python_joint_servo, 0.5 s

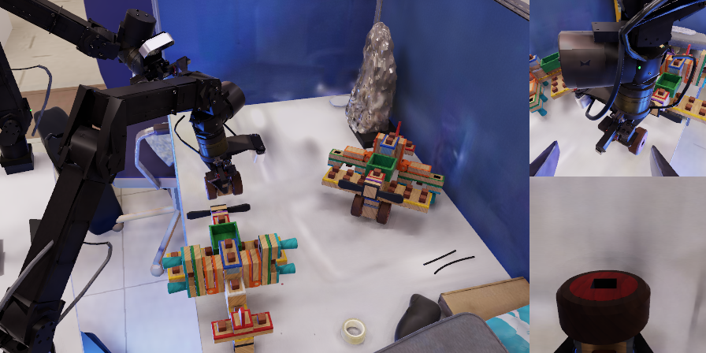R joints 34 132 117 -65 7 44, 406 -36 63, 16 0 -99, -16 -99 -3, 31. L joints -10 84 52 12 50 25, 367 90 223, 40 -89 -22, -92 -39 -9, 66. Camera 161 -819 740, 31 71 -63, 92 -40 0
right.servo_j([0.597, 2.304, 2.033, -1.131, 0.114, 0.771])
right.gripper.move(0.031)
left.servo_j([-0.174, 1.472, 0.905, 0.206, 0.868, 0.441])
left.gripper.move(0.066)

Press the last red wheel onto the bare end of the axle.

right.servo_j([0.596, 2.332, 1.997, -1.097, 0.117, 0.797])
right.gripper.move(0.000)
